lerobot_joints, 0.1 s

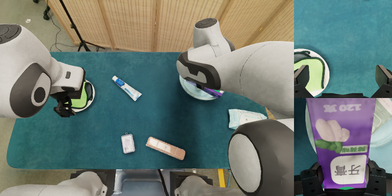R joints 6 10 -5 -128 -20 125 -90, 494 -296 157, -18 -30 -94, 86 -52 0, 46. L joints 0 -40 0 -154 0 112 44, 323 249 301, -3 0 -100, -100 -2 3, 85. Camera 128 -23 853, 37 1 -93, 4 -100 0
{"right_j1.pos": 6.4, "right_j2.pos": 9.7, "right_j3.pos": -5.2, "right_j4.pos": -127.6, "right_j5.pos": -19.6, "right_j6.pos": 124.6, "right_j7.pos": -89.7, "right_grip.pos": 54, "left_j1.pos": 0.2, "left_j2.pos": -40.0, "left_j3.pos": -0.3, "left_j4.pos": -154.3, "left_j5.pos": -0.3, "left_j6.pos": 112.3, "left_j7.pos": 44.2, "left_grip.pos": 100}

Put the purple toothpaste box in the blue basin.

{"right_j1.pos": 5.7, "right_j2.pos": 14.5, "right_j3.pos": -5.4, "right_j4.pos": -121.2, "right_j5.pos": -19.4, "right_j6.pos": 124.1, "right_j7.pos": -93.0, "right_grip.pos": 7, "left_j1.pos": 0.2, "left_j2.pos": -40.0, "left_j3.pos": -0.3, "left_j4.pos": -154.3, "left_j5.pos": -0.3, "left_j6.pos": 112.3, "left_j7.pos": 44.2, "left_grip.pos": 100}
